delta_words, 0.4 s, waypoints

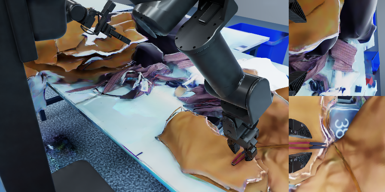R 317 580 623, 31 90 32, 65 4 -76, 33. L -96 443 1337, 69 59 43, 53 1 -85, 105. Camera 657, 0 51 86, 100 0 0

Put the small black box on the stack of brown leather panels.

R left 7 up 34 away 17 tipnear 1 tipleft 1 open 8
